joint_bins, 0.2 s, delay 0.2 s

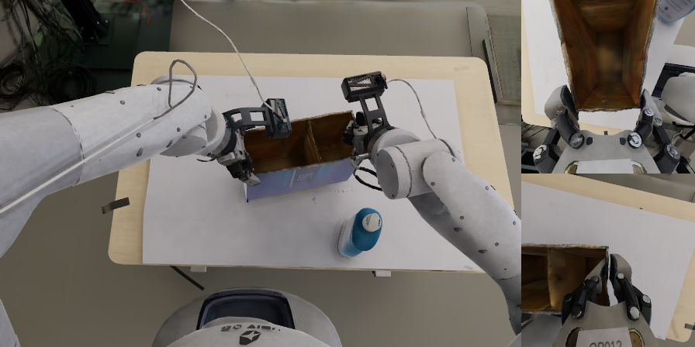R joints -37 -36 36 -114 -29 36 68, 512 -190 178, 64 17 -75, 25 -97 0, 4. L joints 140 85 -117 -94 -28 -27 -11, 438 18 175, 9 -42 -90, -97 -24 1, 109. Camera 175 -7 882, 31 1 -95, 3 -100 0

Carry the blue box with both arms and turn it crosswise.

128 129 128 132 124 138 128 0 146 138 124 165 138 105 128 198
